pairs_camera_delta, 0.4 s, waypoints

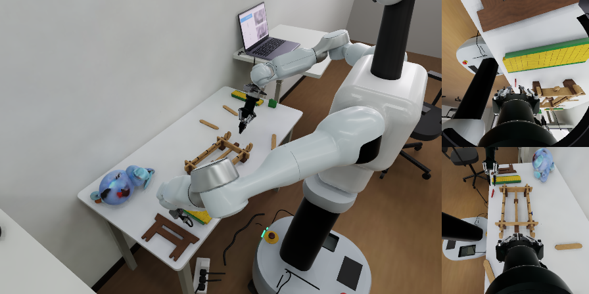R 98 -75 1351, -29 89 34, -76 -44 48, 6. L -6 218 1126, 52 20 83, -68 -49 54, 24. Camera 962, 0 -74 -67

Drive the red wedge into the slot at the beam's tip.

R: position x=+0 y=+0 z=+0 rotation rx=+0.1 ry=+0.0 rz=+0.0 grip=-1 | L: position x=+1 y=+3 z=+5 rotation rx=+0.0 ry=-0.2 rz=+0.0 grip=-1
